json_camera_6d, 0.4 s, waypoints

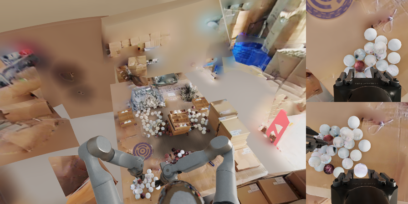R 39 644 1108, -23 70 67, 94 -4 35, 36. L -100 608 1145, 5 70 71, 91 27 -33, 41. Camera 1310, -2 -71 -71
{"right": {"position": [0.039, 0.644, 1.108], "rotation": [-0.271, -0.711, 0.649, 0.936, -0.036, 0.351], "gripper": 0.036}, "left": {"position": [-0.100, 0.608, 1.145], "rotation": [0.423, -0.657, 0.624, 0.905, 0.272, -0.327], "gripper": 0.041}}

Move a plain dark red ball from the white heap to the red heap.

{"right": {"position": [0.035, 0.652, 1.111], "rotation": [-0.271, -0.712, 0.648, 0.934, -0.031, 0.356], "gripper": 0.025}, "left": {"position": [-0.103, 0.615, 1.150], "rotation": [0.424, -0.657, 0.624, 0.905, 0.275, -0.325], "gripper": 0.041}}
